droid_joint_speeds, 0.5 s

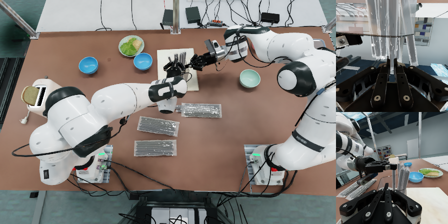R joints 15 37 6 -102 84 106 -128, 525 -62 190, -24 95 -20, 96 21 -19, 0. L joints -81 30 28 -113 116 131 24, 543 3 236, 98 -16 -13, 16 99 -4, 9. Camera -54 28 1051, 31 3 -95, 0 -100 -3

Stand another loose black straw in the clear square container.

[0.00, 0.00, 0.00, 0.00, 0.00, 0.00, 0.00, 1.00, 0.05, -0.01, -0.05, 0.00, 0.01, -0.02, 0.01, 1.00]
